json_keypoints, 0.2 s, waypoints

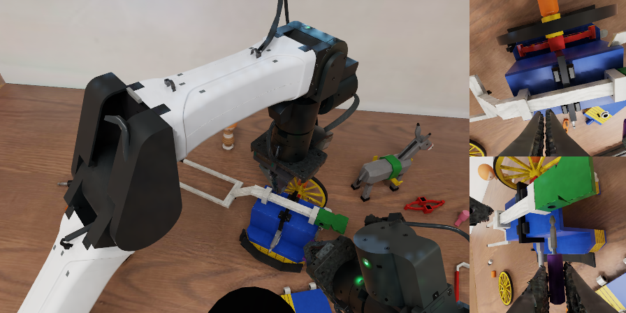R 219 -113 118, 71 36 -60, -28 -64 -71, 11. L 322 -57 151, 0 0 -100, -60 -80 0, 0. Camera -25 2 567, 70 4 -71, 9 -100 3
{"right": {"points": [133.5, -155.9, 190.6, 223.3, -102.4, 129.6, 214.7, -122.6, 107.2]}, "left": {"points": [322.4, -57.1, 271.1, 315.9, -65.1, 151.2, 327.9, -49.1, 151.1]}}

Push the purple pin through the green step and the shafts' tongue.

{"right": {"points": [133.5, -155.9, 190.6, 222.5, -104.4, 127.4, 215.6, -120.6, 109.4]}, "left": {"points": [319.7, -59.1, 269.8, 313.1, -66.4, 149.8, 325.3, -50.5, 149.8]}}
